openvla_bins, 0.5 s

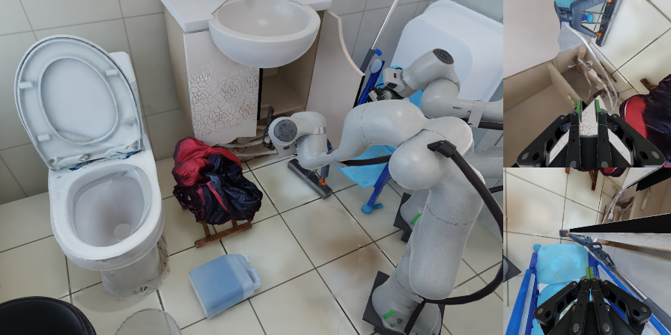R 455 -219 1362, -42 37 83, -54 -83 10, 0. L 100 -138 1376, 0 -8 100, -44 90 7, 30. Camera 1295, 4 -70 -72

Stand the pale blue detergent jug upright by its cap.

128 128 128 128 128 128 0 111 150 96 106 127 165 86
